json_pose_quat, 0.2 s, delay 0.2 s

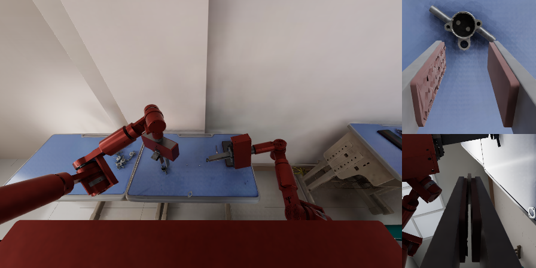R 437 -49 112, -13 98 -18, -18 -20 -96, 1. L 457 178 40, -8 4 -100, 49 87 0, 29. Base. Head 0 48. Camera 111 -2 637, 67 0 -74, 0 -100 0
{"right": {"position": [0.437, -0.049, 0.112], "rotation": [0.632, -0.767, 0.030, 0.109], "gripper": 0.001}, "left": {"position": [0.457, 0.178, 0.040], "rotation": [0.042, -0.253, -0.967, -0.009], "gripper": 0.029}, "base": [0.000, 0.000, 0.000], "head": [0.000, 0.836]}

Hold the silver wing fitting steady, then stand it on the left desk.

{"right": {"gripper": 0.000}, "left": {"position": [0.456, 0.177, 0.033], "rotation": [0.044, -0.252, -0.967, -0.014], "gripper": 0.022}, "head": [0.000, 0.835]}
